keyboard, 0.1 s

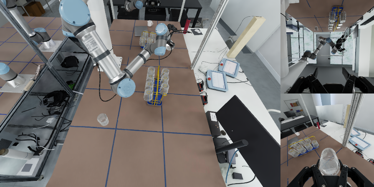R 265 617 974, 41 70 59, 73 14 -67, 71. L 117 432 1287, -13 -3 -99, 99 -1 -13, 88. Camera 1004, 1 82 57, 100 -1 0

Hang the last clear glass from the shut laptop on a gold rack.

R> d3 f8 s20 k1 e2 j2 x31 L> x1
